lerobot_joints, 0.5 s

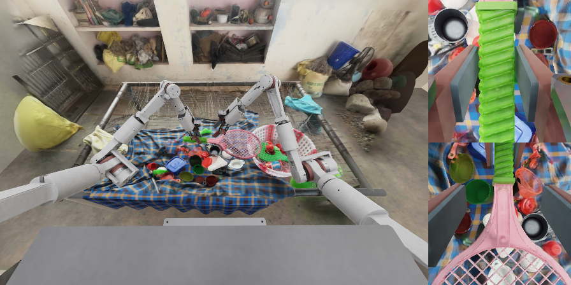R joints 150 -94 -105 -65 46 107 -54, 607 -4 303, 3 56 -83, 100 -4 0, 56. L joints -133 -91 133 -83 -46 101 38, 611 80 231, -6 -33 -94, -100 3 6, 27. Torso joints 332. Base. Camera 117 2 839, 61 0 -79, 0 -100 0
{"right_j1.pos": 150.2, "right_j2.pos": -94.2, "right_j3.pos": -105.1, "right_j4.pos": -64.6, "right_j5.pos": 46.3, "right_j6.pos": 106.8, "right_j7.pos": -54.3, "right_grip.pos": 72, "left_j1.pos": -132.7, "left_j2.pos": -91.2, "left_j3.pos": 133.5, "left_j4.pos": -82.6, "left_j5.pos": -45.6, "left_j6.pos": 101.0, "left_j7.pos": 38.1, "left_grip.pos": 35, "t1.pos": 332.2, "forward.pos": 0.0, "left.pos": 0.0, "turn_left.pos": 0.0}

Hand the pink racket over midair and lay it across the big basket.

{"right_j1.pos": 147.9, "right_j2.pos": -94.1, "right_j3.pos": -105.5, "right_j4.pos": -63.6, "right_j5.pos": 45.6, "right_j6.pos": 104.0, "right_j7.pos": -56.5, "right_grip.pos": 72, "left_j1.pos": -132.7, "left_j2.pos": -91.2, "left_j3.pos": 133.5, "left_j4.pos": -82.6, "left_j5.pos": -45.6, "left_j6.pos": 101.0, "left_j7.pos": 38.1, "left_grip.pos": 0, "t1.pos": 332.2, "forward.pos": 0.0, "left.pos": 0.0, "turn_left.pos": 0.0}
